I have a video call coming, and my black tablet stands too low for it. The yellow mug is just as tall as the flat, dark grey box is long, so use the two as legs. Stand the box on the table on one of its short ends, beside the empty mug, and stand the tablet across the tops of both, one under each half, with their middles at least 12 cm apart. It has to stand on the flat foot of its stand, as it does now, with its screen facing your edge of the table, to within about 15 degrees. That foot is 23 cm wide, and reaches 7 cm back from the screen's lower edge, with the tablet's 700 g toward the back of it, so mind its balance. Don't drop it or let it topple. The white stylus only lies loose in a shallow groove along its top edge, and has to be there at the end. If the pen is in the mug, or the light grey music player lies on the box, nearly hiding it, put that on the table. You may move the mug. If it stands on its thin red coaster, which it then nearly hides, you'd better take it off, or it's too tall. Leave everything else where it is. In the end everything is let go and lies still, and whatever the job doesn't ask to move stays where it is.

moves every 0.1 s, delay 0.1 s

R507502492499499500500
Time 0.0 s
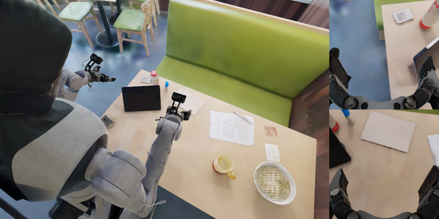C560 R527700368527558577594499467121e481694252 L416694426546557568583499444121e354690319

R513504484498498500500
R527509468495496500500
R536512457493494501500
R545513450492495500500
R545513450492495500500
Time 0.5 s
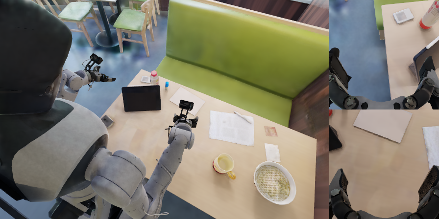C560 R541704350517565574598499479121e489690243 L416694426546557568583499444121e354690319

R545514450492495500500
R544514450492495500500
R544514449492495500500
R544514449492494501500
R543514449492494501500e530471476
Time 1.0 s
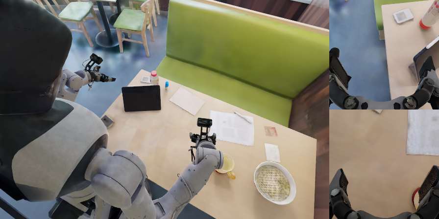C560 R560710328508573568600499490121e500682234 L416694426546557568583499444121e354690319

R544513450492495500500e531467476
R543514449491494500500
R542513450492494501500
R540511454493495501500
R537510458494496501500e539438481
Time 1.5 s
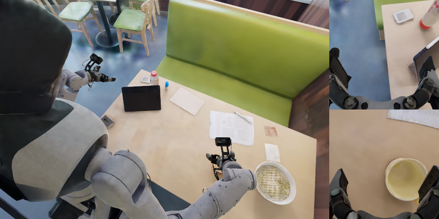C560 R581717304499581559600500503121e514666226 L416694426546557568583499444121e354690319

R527507470495497501500e536434480
R518510471492496500500e528445491
R508506484494498500500
R501504492496499500500
R499502498
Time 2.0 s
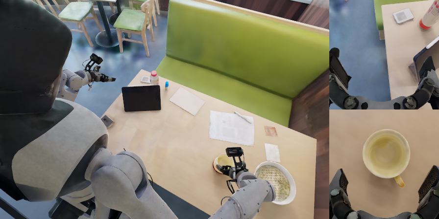C560 R589719295497584554600500506121e525648222 L416694426546557568583499444121e354690319

hold
hold
hold
R499506503500498500500
R499512506500497500500
R501521511500496500500
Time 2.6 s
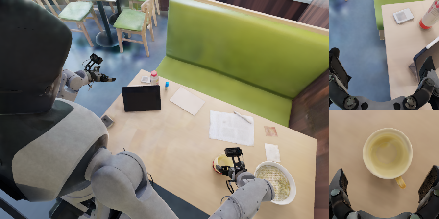C560 R588722296495584554600500508121e526648224 L416694426546557568583499444121e354690319

R502529515500495500500e521485521
R502527512500497500500e520484520
R503522505
R502513504
R502505505
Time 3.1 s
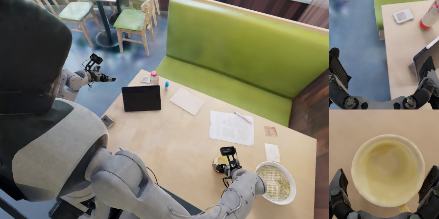C560 R588734301492584554599501513121e532645230 L416694426546557568583499444121e354690319

R502502503e505492504
Re505490503
R502499497
R502499499
hold
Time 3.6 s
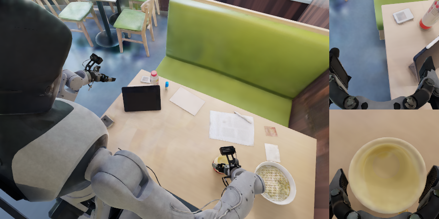C560 R588735302492584554599501513121e533644232 L416694426546557568583499444121e354690319

hold
hold
hold
R501500500500500500460
R500499500500500500460
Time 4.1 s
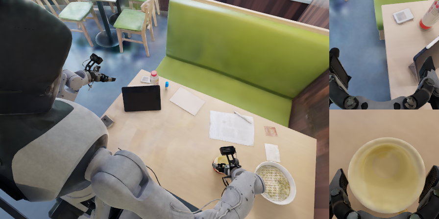C560 R588734302493584554599500513108e533643232 L416694426546557568583499444121e354690319

R499500500500500500460
R499500500500499500460e503493502
R500500500500499500460e503494502
hold
hold
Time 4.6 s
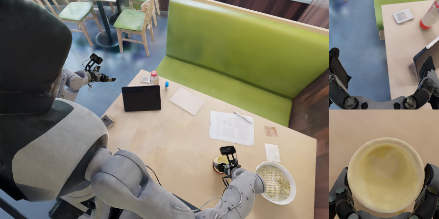C560 R588734302492584554599500513108e534641232 L416694426546557568583499444121e354690319

R499495500
R498489500
R484484510500498500490
R470484519499496500490e496487488
R452493530499492501490e495497490
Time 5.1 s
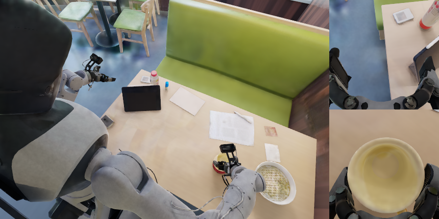C560 R581728307492584553599499516108e535636231 L416694426546557568583499444121e354690319

R444499539500491501490
R441500544501491501490
R441499545501491501490
R441500543500490501490
R442499543500490501490
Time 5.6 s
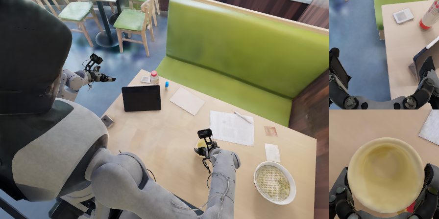C560 R556728327485584553596500527107e537631236 L416694426546557568583499444121e354690319

R443500542499490500490
R441503538498489500490e517465564
R439503538498488500490
R441503539499489500490
R448504535500491501490
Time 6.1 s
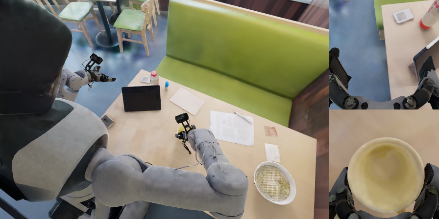C560 R526727350477583550590500543107e544617263 L416694426546557568583499444121e354690319

R456507528499492501490
R475510514499495500490
R491510504
R500508499
R500503500
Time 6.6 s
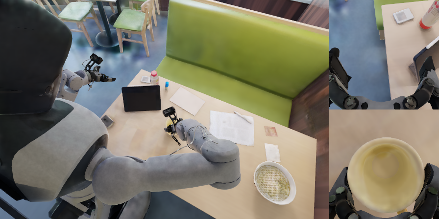C560 R517731355474584547588501548107e544617276 L416694426546557568583499444121e354690319

hold
hold
hold
R500507500
R500514500
R500513499
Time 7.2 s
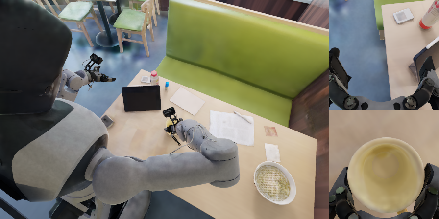C560 R517734356474584548588500548107e544618277 L416694426546557568583499444121e354690319

R500508499
R500504500
hold
hold
hold
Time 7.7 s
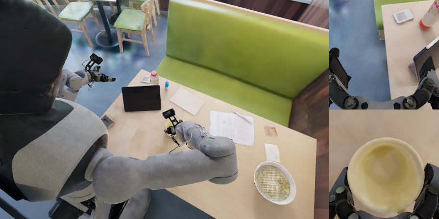C560 R517735356474584548588500548107e544619279 L416694426546557568583499444121e354690319

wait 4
R500500500500500500514
R500499500500500500514
R500499500500500500512
hold
hold
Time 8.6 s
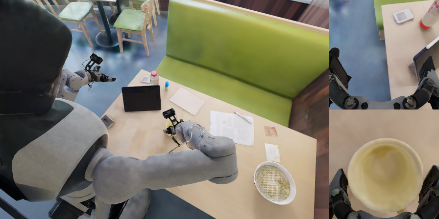C560 R517735356474584548588500548120e544619278 L416694426546557568583499444121e353690320

hold
R501493497 L500503494499503504474
R503487495 L500506489499506508474
R506474491 L500511479499513514485
R507463488 L500517471497518520500
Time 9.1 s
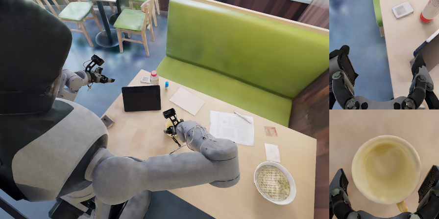C560 R518730353474584547588501548120e544617276 L416697421546564562576507436095e350689322

R502462508502501505500 L499519468497518522500
R496467527504501510500 L500517468498519522500
R491482545504500512500 L500517468497519522500e478491523
R485495556504499514500 L501516469497519522500e479489528
R481503558503498514500 L500516469498520522500
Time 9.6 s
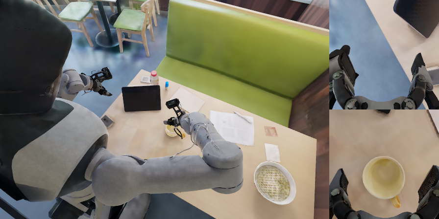C560 R515717368459575552587515548120e543615278 L415708404532584543543527414095e339682335

R480505557502499514500 L501517468498520522500
R481504554503499513500 L496518470498521524500e467425599
R482504551503499513500 L493518472499521525500e498426588
R487505536502499509500 L493517474500521525500
R491505523501499505500e484508527 L494518472499521525500e545435567
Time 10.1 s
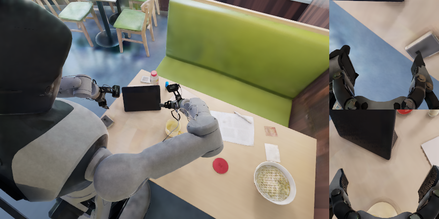C560 R506717394441560554580533550120e536624300 L415718384508596528496528404095e337654372

R495503510e489499518 L493518472499522526500e562439558
R499502503 L494518472499523527500e576446546
R500499501 L495517474500523527500e583458530
L497516477500521524500
L498515476499519521500
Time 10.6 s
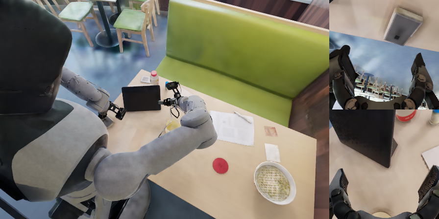C560 R505718396440560554579534550120e533625306 L413726369478594525455513412095e364635389

Re495493507 L499515475499517519500e570488492
Re494492508 L500510484500512514500e553489491
L501506493500508508500
L500503498500503503500
Le507497498
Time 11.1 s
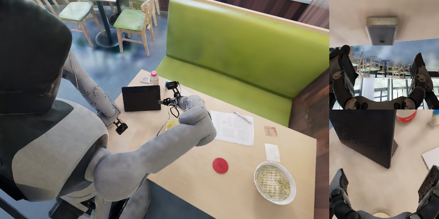C560 R505718396440559554579534551120e532624307 L413731362464589529438500422095e387632387

Le505496499
hold
hold
hold
hold
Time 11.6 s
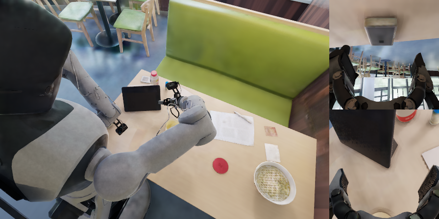C560 R505718396440559554579534550120e531624307 L413731361464589529438500422095e388631387

hold
L499505502
L498511504
L496522507e510500496
L494530509e514501495
L493526510
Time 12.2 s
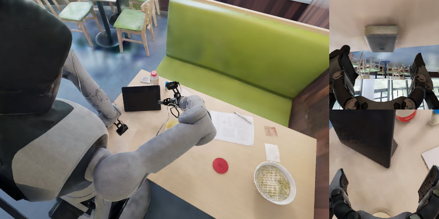C560 R505718396440559554579534550120e531624307 L411740365464589529438500422095e391632385

L494521506
L496514501e511500495
L497508500e514493495
L500501503
L500500502
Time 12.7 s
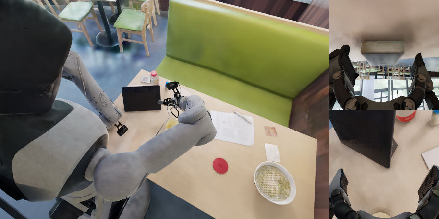C560 R505718396440559554579534550120e531624307 L410745365464589529438500422095e394632384

hold
hold
hold
L500500500500499501460
L500500500500499501460
L500500500500500500460
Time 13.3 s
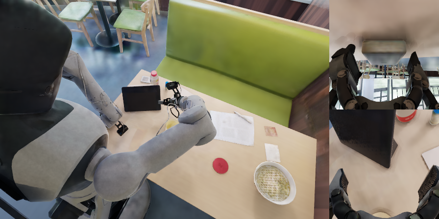C560 R505718396440559554579534550120e531624307 L410745366463588529438500421066e395632384

L500500499500500500460e505495498
L500500499500500500460e505495498
L500500501500500500460
hold
L500492500
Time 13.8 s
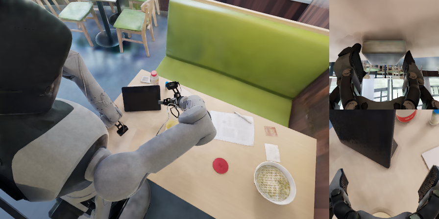C560 R505718396440559554579534550120e531624307 L410745365463588529438499421066e395628384

L500483500
L507468501498500497490
L514457502496499493490e489457508
L533469503491498484490e478464510
L548485505487498477490
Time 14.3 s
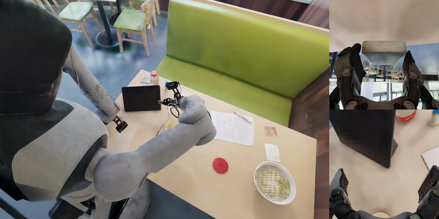C560 R505718396440559554579534550120e531624307 L417732365474594521439500421066e389620387

L551492505485496475490
L551493504484496475490
L551494505484496475490
L550494504484496476490e469519505
L550494504484496476490e474525502
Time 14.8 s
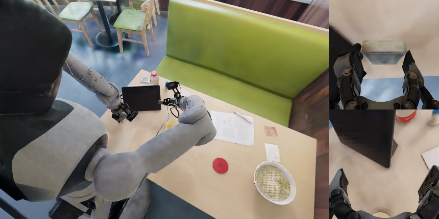C560 R505718396440559554579534550120e531624307 L447729367523597489444504417066e373621391

L551495503484495475490
L551495503484495476490
L550495503484496476490
L551494504484496475490
L550495503483497476490e508542490
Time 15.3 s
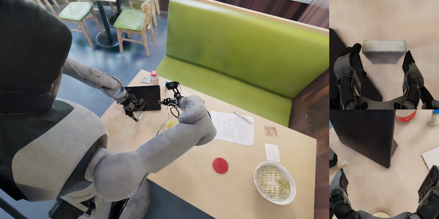C560 R505718396440559554579534550120e531624307 L473725369564569466451503413066e369636389

L547497502485497478490e514543486
L544499503486496479490
L525504500492498489490
L508510500497499498490
L503504499
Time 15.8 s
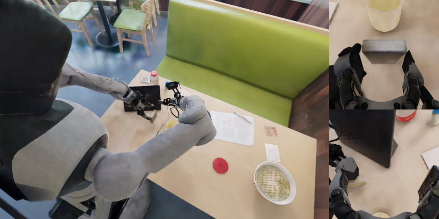C560 R505718396440559554579534550120e531624307 L486727370578548460454500411065e374649384

L503500499
L502498498
L502497498
L502497498
L502497499
L502498499
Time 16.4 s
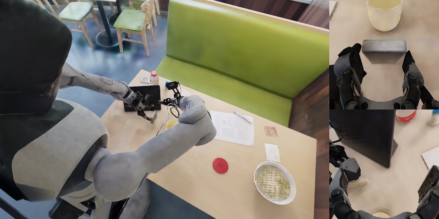C560 R505718396440559554579534550120e531624307 L487727370578547460454500411065e375650384

L502499499
hold
hold
hold
L499504501
L498509501
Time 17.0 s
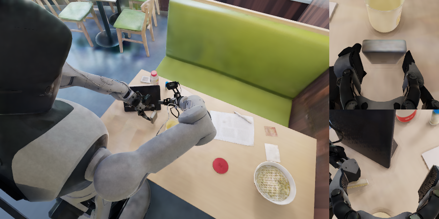C560 R505718396440559554579534550120e531624307 L487727370579547460454500411065e376650384

L496514500
L496516499
L497512499
L499507498
L500503499
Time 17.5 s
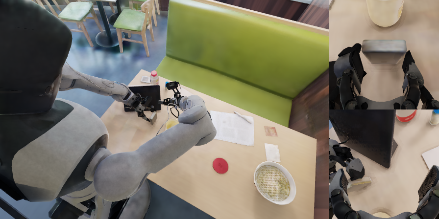C560 R505718396440559554579534550120e531624307 L486732370579547460454500411065e377652382

hold
hold
L499501498
L499501498
hold
hold
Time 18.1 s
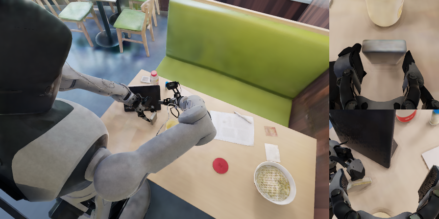C560 R505718396440559554579534550120e531624307 L486733370578547459454500411065e377653382

hold
L500500500500500500527
L500500500500500500527
L500500500500500500523
L500500500500500500505
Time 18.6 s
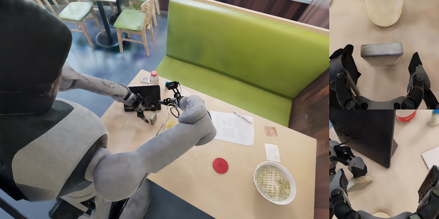C560 R505718396440559554579534550120e531624307 L486733370578547459454500411091e377652382

hold
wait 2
L495494503
L490488505
L479477513500496500500
L471469516499494499500
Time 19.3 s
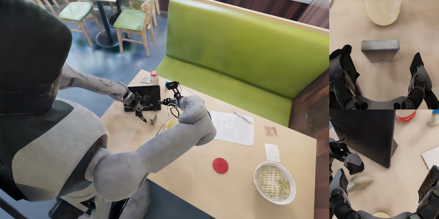C560 R505718396440559554579534550120e531624307 L479727372580547462457499410092e367650383

L466477516496484499500
L466489513493475498500
L462498505490474499500e443508487
L463499505491474499500e448509483
L465497506491473498500
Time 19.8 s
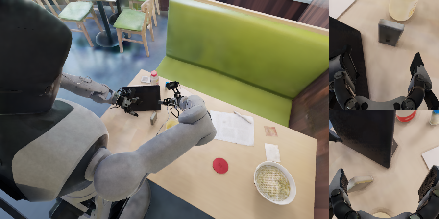C560 R505718396440559554579534550120e531624307 L462722380591542496501489401092e342647381

L465498505490474498500
L465499505491474498500
L466499506491473499500
L466499504490474499500
L466498505491474498500
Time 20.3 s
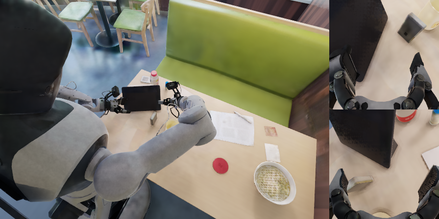C560 R505718396440559554579534550120e531624307 L446721384586541531544474414092e327650373

L465500506492473498500e479509478
L466500505491474498500e482511477
L468500505491475498500
L470499506492477499500
L480500502494484499500
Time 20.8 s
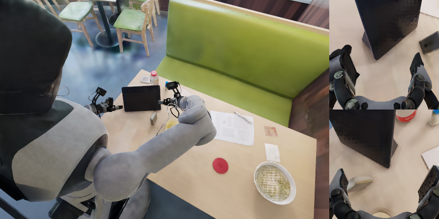C560 R505718396440559554579534550120e531624307 L428721388564546562577462448092e319653364

L488500501497491499500
L495500500499496500500
hold
hold
hold
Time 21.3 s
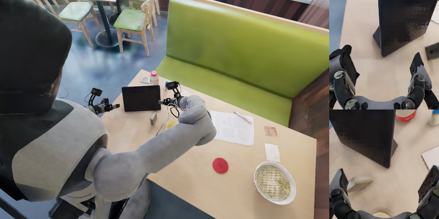C560 R505718396440559554579534550120e531624308 L425721389559547565581461456092e319655362

hold
R496505504500501500460 L505503505500500499470
R491510508500501500460 L509507510500500500470
R481519515500500500460 L517515521500500500482
R475526521500500500474 L524519528
R474526519500499500486 L522517527
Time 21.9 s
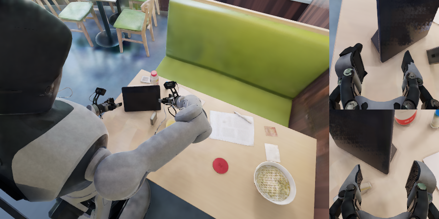C560 R499724402441559555580534550067e527628312 L432726395559548565580460456062e323658363

R478522516e473516525 L519513522
R487514510e477506520 L512508514
R492509503 L506504508
R497504501 L502502504
R499502500 L501501502
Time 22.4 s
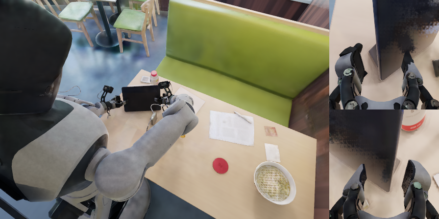C560 R493730407441559555580533550063e519634320 L437730401559547565580460456062e329662365

hold
hold
hold
hold
R500500500499500500460 L500499500500500500460
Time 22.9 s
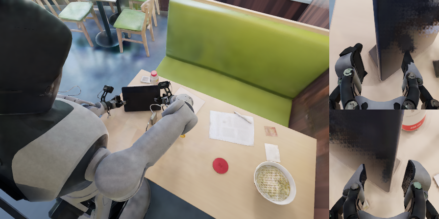C560 R493730407441560554580534550056e518634321 L437730402559547565580460456055e330662365

R500500500500500500460 L500499500500500500460
R500500500500500500460 L500499500500500500460
R500500499500500500470 L500500501500500500471
R499500499500500500473 L501499500500500500481
R499500499500500500473 L501499500500500500481
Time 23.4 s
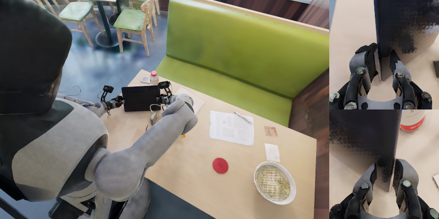C560 R493730407441559555580533550028e518634320 L437730402559547565581461456020e329662365

R499500500500500500474 L501499500500500500481
hold
R499497500 L501496500
R499493500 L501492500
R499483500 L501482500
R500474502 L501472502
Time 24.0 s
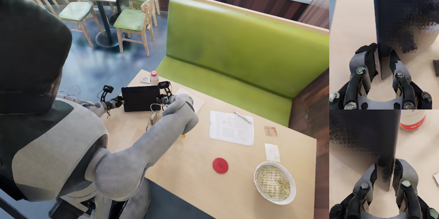C560 R493727406441560554580534550026e520628319 L436727401558549565581461456020e328660366

R501462503 L503460503
R501456502 L503454503
R506453496501502500490 L508451501502502498490
R510454490501504500490 L512452498502504498490
R519465476500508501490 L521463492501508498490
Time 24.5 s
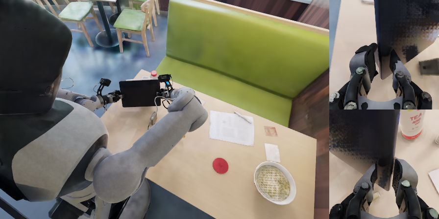C560 R495709404443560555581533548026e525614313 L438710400560549563580461454019e326655369

R526476465501512501490 L529474488501511498490
R529489457501513501490 L533486484502513498490e512502507
R529495456500513501490 L534492483502514498490e514505506
R528498456500514501490 L534496483501513498490
R527497456501514501490e520495447 L535495483501513498490
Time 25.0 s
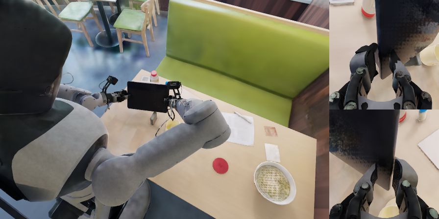C560 R510705383457561567590533529025e535602294 L453705392573549548568461438019e331653373

R526498455501514502490e519499444 L536496482501513499490
R526498456501514502490 L536495482502513499490
R524497457501513501490 L535496482502513498490
R523497458501513501490 L535496481501512498490
R519497466501511501490e502504452 L530496484501510499490e521508503
